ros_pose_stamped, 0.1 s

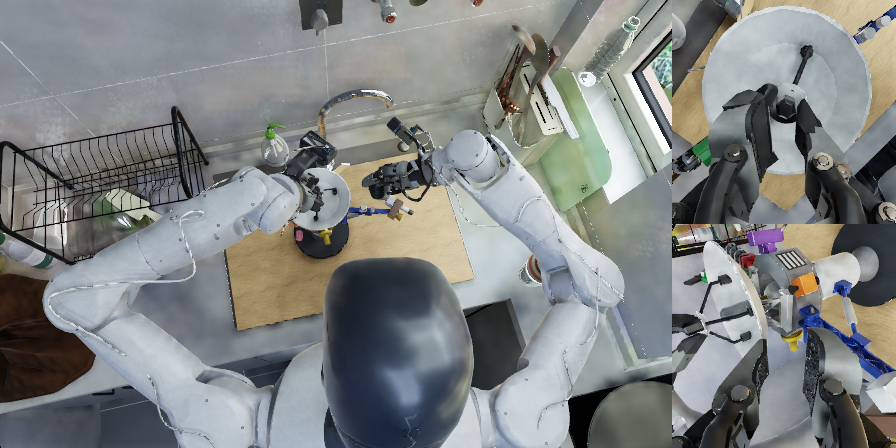R 473 -9 271, 3 81 -59, -1 -59 -81, 25. L 437 109 314, 41 -30 -86, -61 -79 -2, 11. Camera 50 48 1243, 32 1 -95, 1 -100 -1
right_pose: {position: {x: 0.4735, y: -0.0091, z: 0.2709}, orientation: {x: -0.892, y: 0.011, z: -0.012, w: 0.452}}
right_gripper: {position: 0.0246}
left_pose: {position: {x: 0.4365, y: 0.1095, z: 0.3135}, orientation: {x: 0.913, y: -0.311, z: 0.252, w: 0.077}}
left_gripper: {position: 0.0114}

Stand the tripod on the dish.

right_pose: {position: {x: 0.4735, y: -0.0093, z: 0.2708}, orientation: {x: -0.892, y: 0.011, z: -0.012, w: 0.452}}
right_gripper: {position: 0.0248}
left_pose: {position: {x: 0.4359, y: 0.1110, z: 0.3061}, orientation: {x: 0.915, y: -0.311, z: 0.246, w: 0.076}}
left_gripper: {position: 0.0000}
